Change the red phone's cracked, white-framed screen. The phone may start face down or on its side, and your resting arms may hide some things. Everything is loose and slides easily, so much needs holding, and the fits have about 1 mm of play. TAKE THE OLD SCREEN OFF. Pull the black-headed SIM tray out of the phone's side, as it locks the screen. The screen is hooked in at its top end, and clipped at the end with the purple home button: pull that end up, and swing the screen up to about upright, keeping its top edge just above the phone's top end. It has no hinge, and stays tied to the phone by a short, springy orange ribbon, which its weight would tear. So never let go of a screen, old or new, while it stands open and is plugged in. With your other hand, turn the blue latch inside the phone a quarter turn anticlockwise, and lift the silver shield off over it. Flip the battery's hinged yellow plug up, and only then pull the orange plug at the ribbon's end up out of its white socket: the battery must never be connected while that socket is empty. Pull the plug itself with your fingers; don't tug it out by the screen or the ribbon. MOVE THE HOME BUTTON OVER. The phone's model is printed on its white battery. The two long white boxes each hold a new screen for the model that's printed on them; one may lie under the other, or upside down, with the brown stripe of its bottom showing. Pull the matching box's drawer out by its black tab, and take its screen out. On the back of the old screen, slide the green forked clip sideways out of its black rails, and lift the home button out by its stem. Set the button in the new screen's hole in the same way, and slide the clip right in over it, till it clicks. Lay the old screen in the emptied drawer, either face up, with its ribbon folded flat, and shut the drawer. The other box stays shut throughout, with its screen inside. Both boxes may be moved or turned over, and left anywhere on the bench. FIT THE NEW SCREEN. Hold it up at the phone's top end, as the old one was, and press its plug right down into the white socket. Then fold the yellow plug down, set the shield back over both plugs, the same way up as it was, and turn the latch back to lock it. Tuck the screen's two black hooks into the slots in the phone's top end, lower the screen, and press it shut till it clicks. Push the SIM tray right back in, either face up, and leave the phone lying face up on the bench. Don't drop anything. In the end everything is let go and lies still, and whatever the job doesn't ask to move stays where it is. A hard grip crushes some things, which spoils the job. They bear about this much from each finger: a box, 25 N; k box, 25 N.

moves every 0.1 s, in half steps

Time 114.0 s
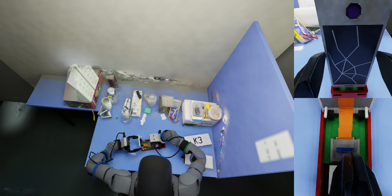C560 R510756307440580492488500599000e566704279 L493734304599500513513502401064e436704271

L502504498
L500504498
R500496500 L500504496
R502494500 L502504498
R502494500 L500504498
R504492500 L500504498
R506490502
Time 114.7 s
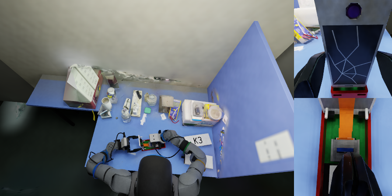C560 R510755307440580492487500599000e567704279 L493734304599500513513502401064e436704271

R508490502
R506488500
R504488498
R504488498
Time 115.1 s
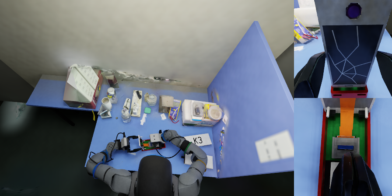C560 R511754307441580493487499599000e568703279 L493734304599500513513502401064e436704271

R502488498
R502490498
R504492498498502502540
R506492498498502502540
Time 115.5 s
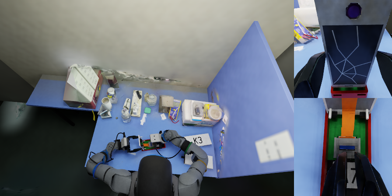C560 R511753307441580493487499599019e568703279 L493734304599500513513502401064e436704271

R508492496498502502533
R508492494498502502513
R508494494
R504496496
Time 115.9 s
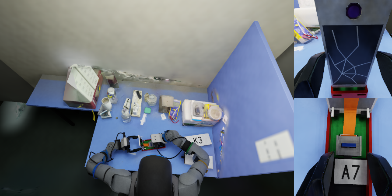C560 R512752306440580493486498599042e570702278 L494734304599500513513502401064e436704271

hold
hold
hold
R498504498
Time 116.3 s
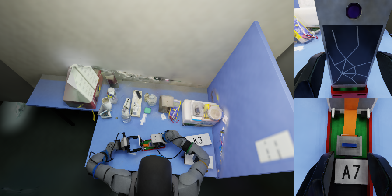C560 R512752306440580493487499599042e570702278 L494734304599500513513502401064e436704271

R496508498
R494510498
R494510498
R494510498
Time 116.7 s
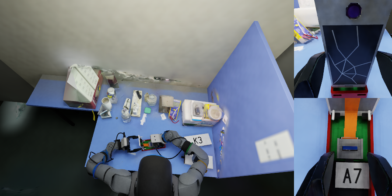C560 R511753306439579492487500599042e569703278 L494734304599500513513502401064e436704271

R496512498
R498510498
R498510498
R498510498
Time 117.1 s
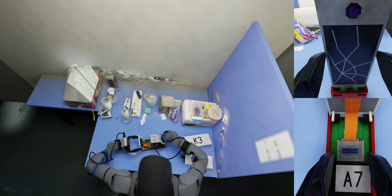C560 R510754305439579492488501599042e568704278 L494734304599500513513502401064e436704271

R496512496
R496512498
R496512498
R498512498500498500500
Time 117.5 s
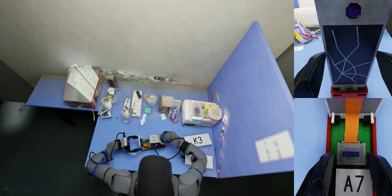C560 R509755305439579492488501599042e567705278 L494734304599500513513502401064e436704271

R498512498
R496512498
R496510498
R500508498
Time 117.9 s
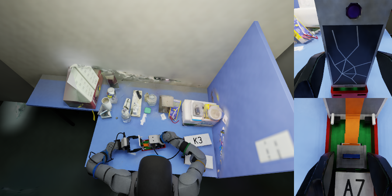C560 R508756305438578491487501599042e567705278 L494734304599500513513502401064e436704271

R502506500
R502504498
R502504498
R502504498
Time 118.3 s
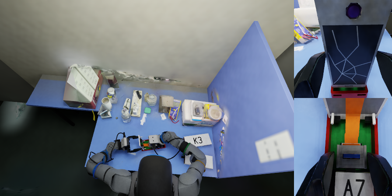C560 R508756305439578491487501599042e567705278 L494734304599500513513502401064e436704271

R502504500
hold
R500502500500500498489
R500500500500500500489
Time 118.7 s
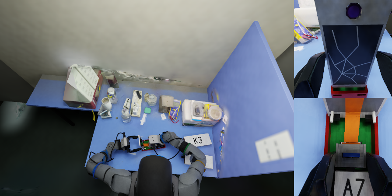C560 R508756305439579492487500599038e567705278 L494734304599500513513502401064e436704271

R500500498500500500493
R500500500500500500494
R500500500500500500494
R500500500500500500504
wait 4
R500492500
R500484500
R504466502
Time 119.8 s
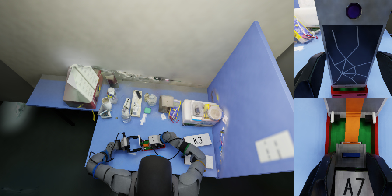C560 R508756305440579492487500599037e567705278 L494734304599500513513501401064e436704271

R508450504500504500500
R516458509500510502500
R521476511500514502500
R525488515500514504500
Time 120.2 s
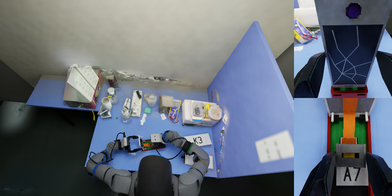C560 R512751306440580495491500600037e570702277 L494734304599499513513501401064e436704271

R529492515498516502500
R529492517500516504500
R529492517500516504500
R521492511500512504500
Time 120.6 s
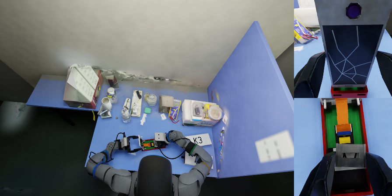C560 R517751308440580500500501600037e573702275 L494734304599499513513501401064e436704271

R519490513500512504500
R523492513500514504500
R529494517502516502500
R531494517502516502500
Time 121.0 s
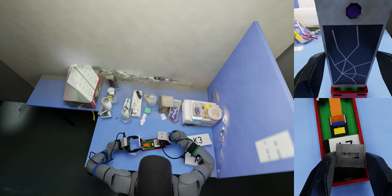C560 R522751310440580504508500600037e575701273 L494734304599499513513501401064e436704271

R529492517502516502500
R531492517500516504500
R521492515500512504500
R523494515500514504500
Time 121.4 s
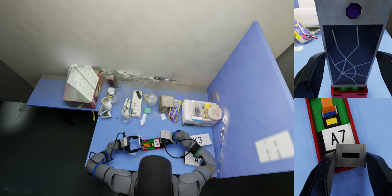C560 R526751311440580509515500599037e577700271 L494734304599499513513501401064e436704271

R525494515500516502500
R533494516502518502500
R533494518502518502500
R535494518502518502500
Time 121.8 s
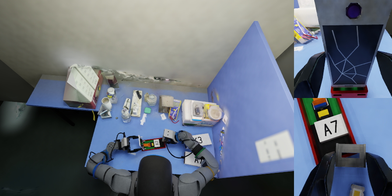C560 R531751313442580514524500597037e579700269 L494734304599499513513501401064e436704271

R533492518502518502500
R525492515500512502500e504504490
R525494515500512502500e504506490
R531494519502514502500
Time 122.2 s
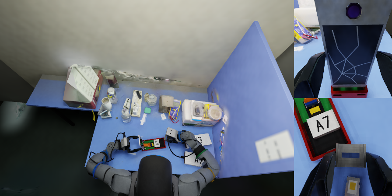C560 R535750315442579518531501595037e579700267 L494734304599499513513501401064e436704271

R539494520502518500500
R539494520502518500500
R537494518502518500500
R537494518502518500500
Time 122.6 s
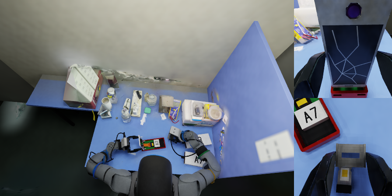C560 R541751317444580523539500592037e580700266 L494734304599499513513501401064e436704271

R527494515502514502500
R527494515502514502500
R531494515502514502500
R537494516502518502500
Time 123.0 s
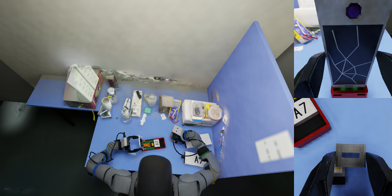C560 R545751319446580527546500589037e581700265 L494734304599499513513501401064e436704271

R539494518502518502500
R537492518502518502500
R537492518502518502500
R529494513500514502500
